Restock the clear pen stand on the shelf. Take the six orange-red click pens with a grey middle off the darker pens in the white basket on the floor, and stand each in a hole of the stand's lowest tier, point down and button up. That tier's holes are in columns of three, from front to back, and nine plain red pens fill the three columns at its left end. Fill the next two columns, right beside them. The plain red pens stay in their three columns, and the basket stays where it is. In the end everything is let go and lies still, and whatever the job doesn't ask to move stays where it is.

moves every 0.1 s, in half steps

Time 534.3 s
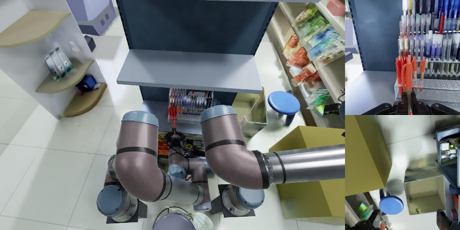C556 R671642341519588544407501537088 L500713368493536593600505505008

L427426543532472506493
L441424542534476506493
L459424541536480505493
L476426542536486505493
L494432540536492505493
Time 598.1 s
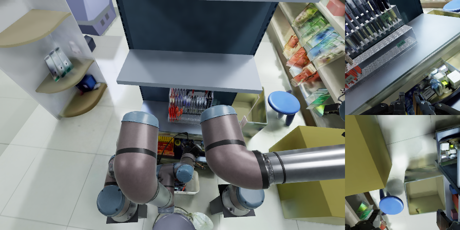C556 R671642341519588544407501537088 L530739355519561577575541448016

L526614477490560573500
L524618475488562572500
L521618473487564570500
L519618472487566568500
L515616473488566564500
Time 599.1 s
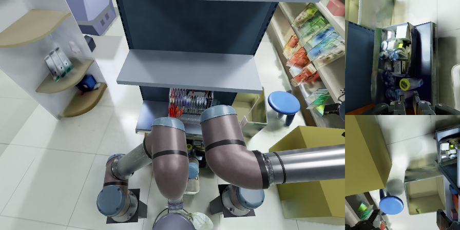C556 R671642341519588544407501537088 L535774347514582556488558419016

L502574479491546534500
L502564481491540528500
L501552485492532522500
L500538490495524517500
L501524494496516511500
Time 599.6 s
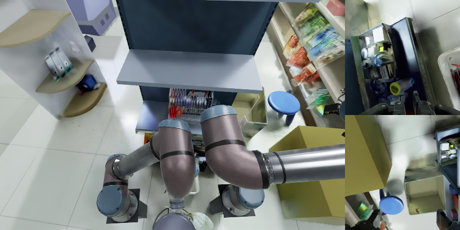C556 R671642341519588544407501537088 L535782344513586550465551421016

L500514498497510507500
L500508500
L498506500
L498504500
hold
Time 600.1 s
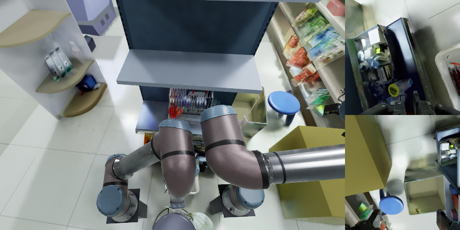C556 R671642341519588544407501537088 L535784344513587548461549422016

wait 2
L500504500
L500512498499506504500
L499522494498512509500
L500534490495522515500
L499548484492532520500
L498560480491542524500
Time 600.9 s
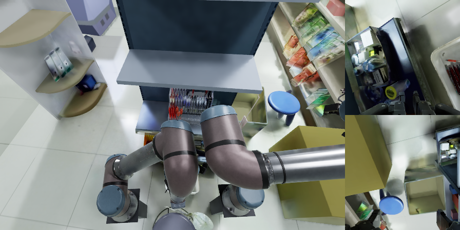C556 R671642341519588544407501537088 L535787343512588546452545425016

L497574474487550529500
L496584468486558531500
L493594465482566534500
L490602459481572536500
L487606456478578535500
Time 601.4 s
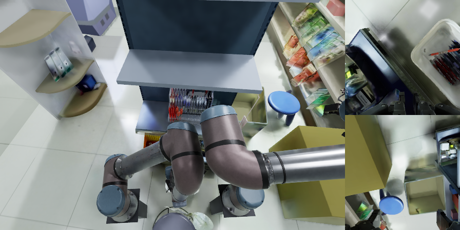C556 R671642341519588544407501537088 L534800338509593535425529441016

L484610452476582535500
L482612451476586531500
L480614449473588530500
L477612447472588526500
L475610446472588522500
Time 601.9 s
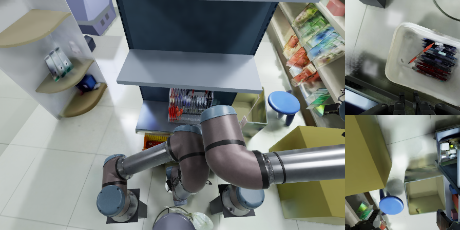C556 R671642341519588544407501537088 L531817330505598520403509478016

L473604446471586518500
L471600447473584516500
L471592449474578511500
L472584451475574509500
L475576454477566507500
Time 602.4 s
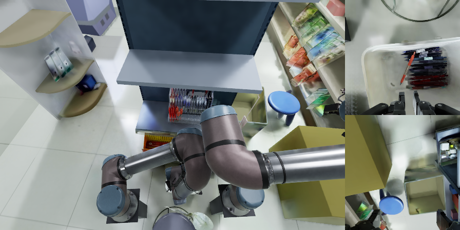C556 R671642341519588544407501537088 L527831323502600505401501516016

L476566460478558504500
L479556465482550502500
L482544471484540501500
L488532480490528500500
L493520487492518500500
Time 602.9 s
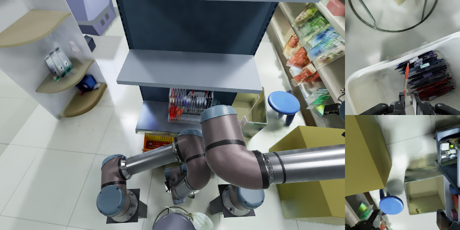C556 R671642341519588544407501537088 L524840318500600494410502543016

L496510493496510499500
L499506496
hold
hold
hold
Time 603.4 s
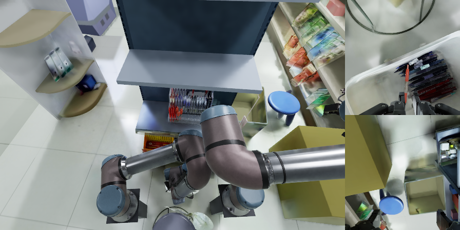C556 R671642341519588544407501537088 L523841317500600493411504546016

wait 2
L501534494
L498610478
L486682460
L477702456500502500500
L477662464
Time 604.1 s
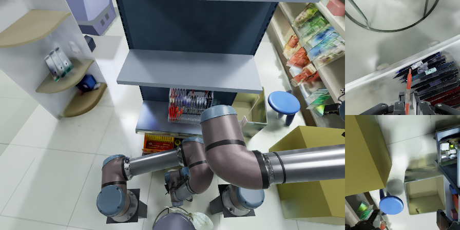C556 R671642341519588544407501537088 L523855314500600493411504546016

L481608475
L487560484
L494530491
L497514495
L500506498
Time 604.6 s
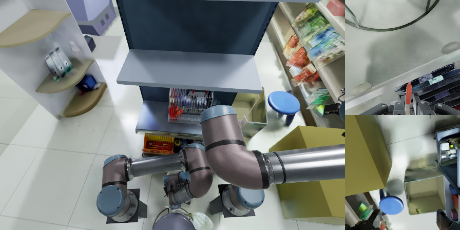C556 R671642341519588544407501537088 L521868311500600493412504546016

hold
hold
hold
L500508500500498500507
L498516500500496502507
L498520500500494502507
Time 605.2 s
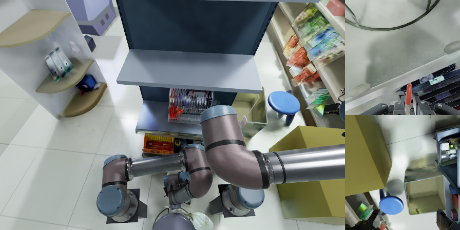C556 R671642341519588544407501537088 L521869311500600493411504546016

L498524500500494502507
L498524500
L500524500
L500520500
L500520500
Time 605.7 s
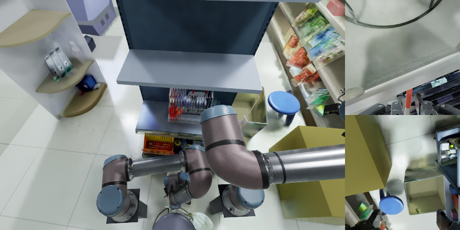C556 R671642341519588544407501537088 L521872311500600493410503544023

L500518500
L500516500
L498516500
L498512500
L498510500
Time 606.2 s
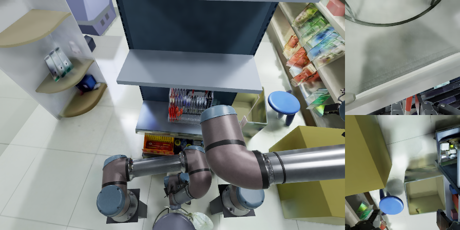C556 R671642341519588544407501537088 L521875311500600493410503544023

L500510500
L500510500
L500510500
L500508500
L500508500
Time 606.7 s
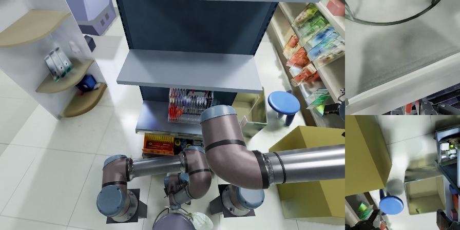C556 R671642341519588544407501537088 L521876311500600493410503544023

L500506500
L500506500
L498504500500500500478
L498504500500500500478
L498502500500500500478
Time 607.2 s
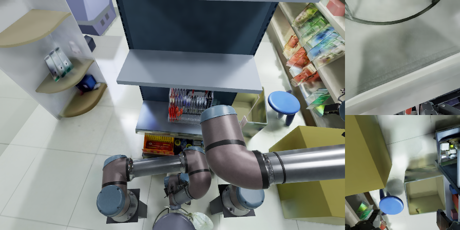C556 R671642341519588544407501537088 L521877311500600493410503544023

hold
L500500500500500500488
L500500502500500500492
L500500500500500500492
L500500500500500500492
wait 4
L500494500
L500488500
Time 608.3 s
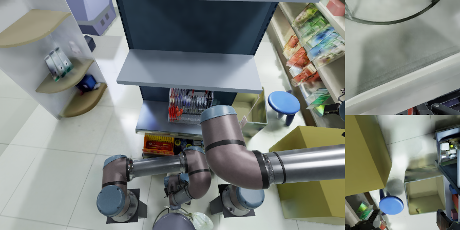C556 R671642341519588544407501537088 L520877311500600493410503544009

L500488500
L502488502
L506490501
L504494501
L504496501
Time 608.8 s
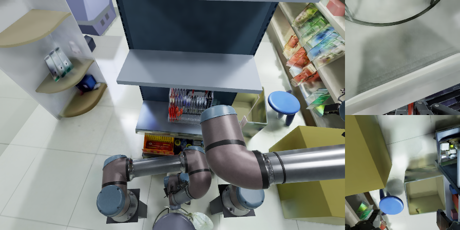C556 R671642341519588544407501537088 L520876311500600493410503544009

L504496501
L504496501
L504496501
L504496501
L504498501
L502498502
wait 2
L504478501
L511426502
L513360502
L508302500
L498280498
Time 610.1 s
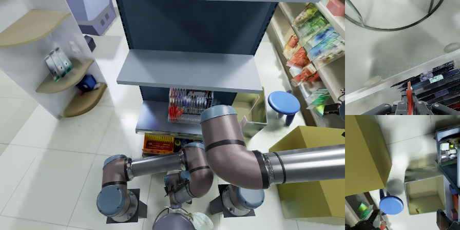C556 R671642341519588544407501537088 L522862311500600493410503544009

L489304498
L487358498
L489412498
L494454499
L498478498
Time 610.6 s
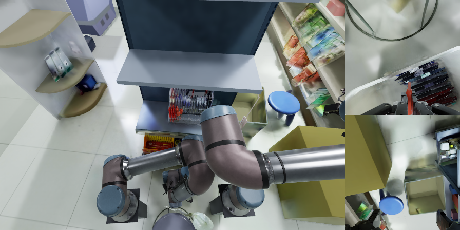C556 R671642341519588544407501537088 L521842311500600493410503544009

L500490500
hold
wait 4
L498500500500502500492
L498500500500506498492
L496500503500512498492
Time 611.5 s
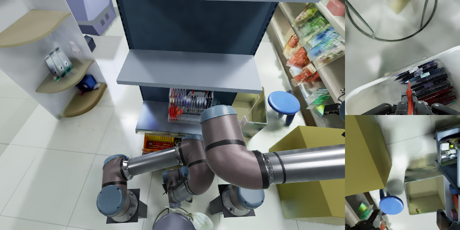C556 R671642341519588544407501537088 L521841311500600493411503545009

L495500505499520496492
L491500508501528496492
L487500509501536494492
L484500511501542494492
L480500512500550492492
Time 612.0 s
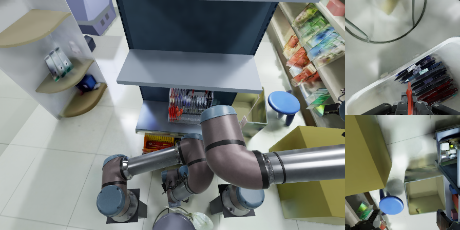C556 R671642341519588544407501537088 L520840312502600493417505556009

L478500514500556492492
L478498514502562489492
L477498517502568489492
L475498517502572489492
L473496518504576489492
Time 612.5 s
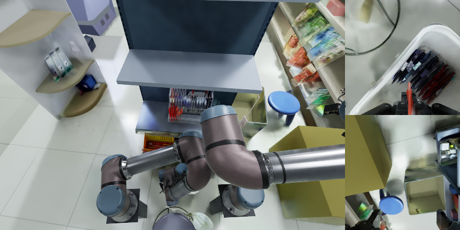C556 R671642341519588544407501537088 L517839315505600493442509581009

L471496518504580489492
L471496518506582487492
L471496518506584487492
L471496518506586487492
L471494518507586486492
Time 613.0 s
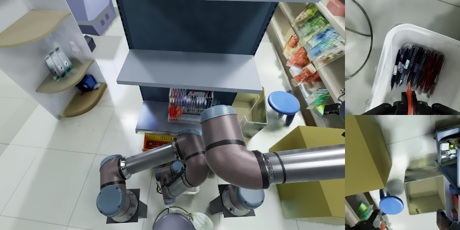C556 R671642341519588544407501537088 L513838318508599492482509598009

L469494518508584488492
L469494516510584488492
L471494516510580488492
L471494516510578488492
L472494514510574490492
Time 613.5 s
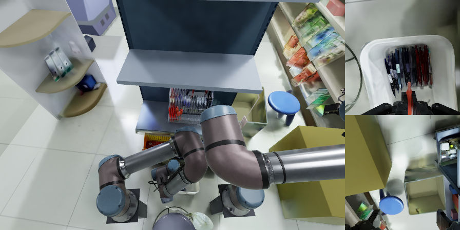C556 R671642341519588544407501537088 L509837320512599493525504597009

L474494513510572490492
L476494513509566492492
L478494511509562492492
L478496511509554492492
L481496508507548495492
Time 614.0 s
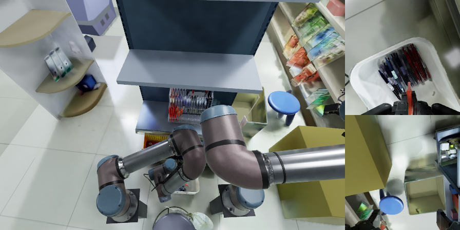C556 R671642341519588544407501537088 L506836322514599493556498583009

L483498507507540495492
L487498505505532497492
L488500502504522497492
L492500502502514498492
L494502499500508500492
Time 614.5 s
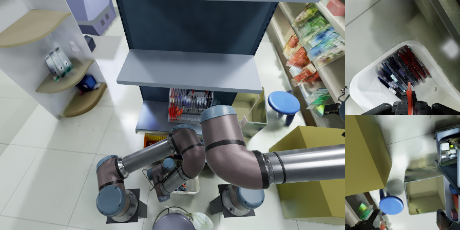C556 R671642341519588544407501537088 L505835323515599493568494573009

L496502499
L496502499
L496502499
hold
L502520502
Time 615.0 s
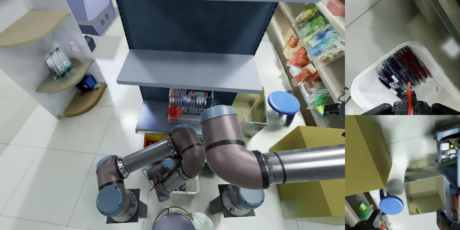C556 R671642341519588544407501537088 L504836323515599493569495572009

L507570503
L511636504
L505694503
L498718498
L491694498
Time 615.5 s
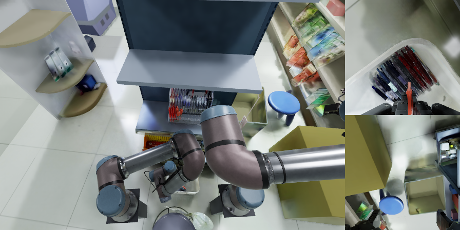C556 R671642341519588544407501537088 L505855323515599493569495572009

L489640496
L491588496
L493546497
L498524498
L500512498
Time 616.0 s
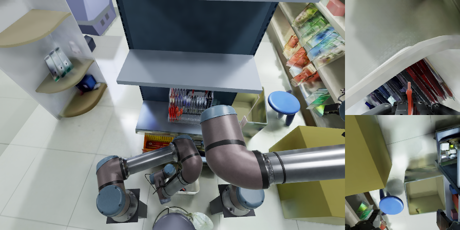C556 R671642341519588544407501537088 L504869323515599493569495572009

L500506500
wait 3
L500510498
L500516498
L500518498
L500522500
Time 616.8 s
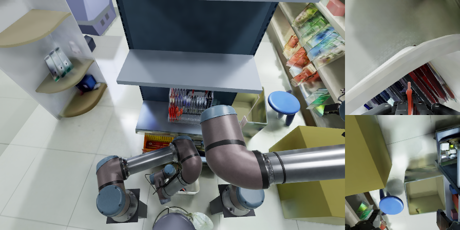C556 R671642341519588544407501537088 L504871323515599493569495572009

L500522500
L500520500
L500518500
L500518500
L500514500500500500514
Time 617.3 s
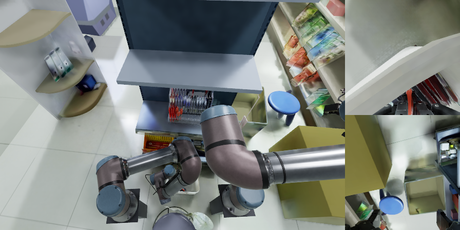C556 R671642341519588544407501537088 L504874323515599493569495572009

L500510498500500500508
L500506498500500500508
L500502498500500500508
hold
hold
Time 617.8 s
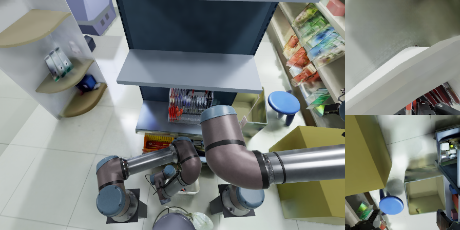C556 R671642341519588544407501537088 L504875323515599493569495572017

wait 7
L498492500
L498484502
L500476502
L505466503
L505470503
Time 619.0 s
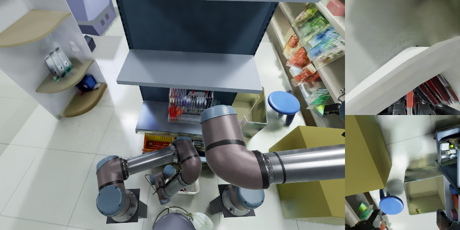C556 R671642341519588544407501537088 L503872323514599493569495572017

L505478503
L505486503
L505492503
L505496503
L505496503
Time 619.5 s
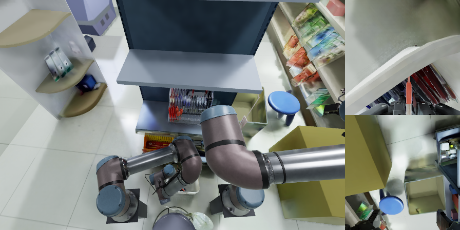C556 R671642341519588544407501537088 L504870323515599493569495572017

L505498503
L502498502
hold
L513482495
L539438482496500503500
L568384460491500508500
L583334437488500513500
L581312423487500515500
L563330426489500514500
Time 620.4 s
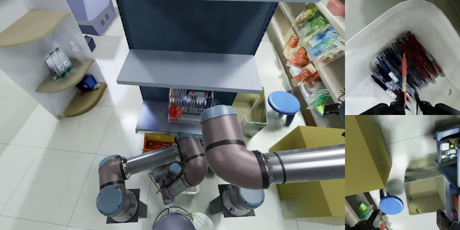C556 R671642341519588544407501537088 L512856318511599489569500572017

L540378443492500512500
L521424463495500507500
L510460480
L506480491
L503490495
